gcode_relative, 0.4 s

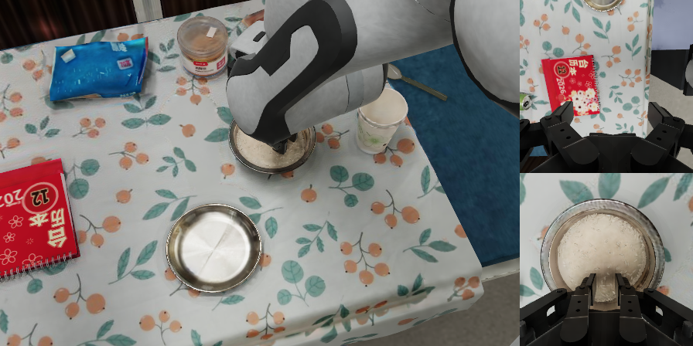R 476 -149 47, -1 2 -100, 63 -78 -2, 23. L 327 244 309, -1 2 -100, -100 2 1, 85. Camera 6 25 814, 47 -13 -87, -25 -97 1

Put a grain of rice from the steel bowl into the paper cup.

T1 G91 G1 X-1.8 Y-0.5 Z-6.2 A0.0 B0.0 C0.2 S23.3
